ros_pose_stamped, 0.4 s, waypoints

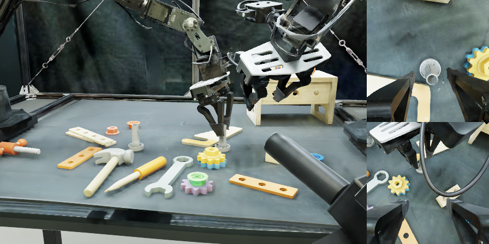R -130 -175 134, 60 27 -75, 53 -84 12, 52. L -26 -103 49, -9 -33 -94, -97 25 1, 38. Camera -755 -118 270, 95 13 -27, 13 -99 0
right_pose: {position: {x: -0.1297, y: -0.1749, z: 0.1341}, orientation: {x: -0.893, y: -0.280, z: -0.349, w: 0.043}}
right_gripper: {position: 0.0519}
left_pose: {position: {x: -0.0265, y: -0.1034, z: 0.0491}, orientation: {x: 0.603, y: -0.779, z: 0.104, w: 0.139}}
left_gripper: {position: 0.0377}

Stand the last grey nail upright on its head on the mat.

right_pose: {position: {x: -0.1299, y: -0.1747, z: 0.1341}, orientation: {x: -0.893, y: -0.282, z: -0.348, w: 0.043}}
right_gripper: {position: 0.0521}
left_pose: {position: {x: -0.0250, y: -0.1007, z: 0.0670}, orientation: {x: 0.604, y: -0.778, z: 0.103, w: 0.138}}
left_gripper: {position: 0.0425}
